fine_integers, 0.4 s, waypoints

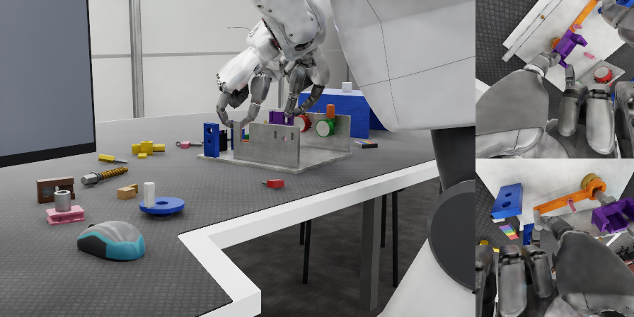R 453 13 69, 0 -1 -100, -72 -69 0, 8, tips -47 -88 192, -45 -103 192, -28 -79 94, -8 -80 88, 11 -86 81. L 332 -16 104, 49 10 -87, 23 -97 2, 14, tips -46 87 187, -46 113 190, -26 85 90, -5 87 85, 13 92 75. Camera -397 926 251, 67 -72 -20, -73 -68 0
45256,1282,6942,28878,-12271,107,850,-4666,-8782,19154,-4530,-10318,19159,-2812,-7877,9426,-754,-8029,8833,1133,-8634,8093,33174,-1613,10363,-29752,-3465,-7917,1422,-4577,8726,18729,-4614,11274,18954,-2647,8460,9034,-496,8710,8465,1267,9230,7514

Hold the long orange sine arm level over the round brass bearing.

45266,1312,6968,28823,-12463,266,0,-4661,-8779,19156,-4527,-10314,19157,-2806,-7866,9438,-754,-8029,8833,1133,-8634,8094,33054,-1585,10209,-29727,-3521,-7772,0,-4589,8683,18752,-4590,11201,18927,-2647,8460,9035,-496,8710,8466,1267,9230,7514
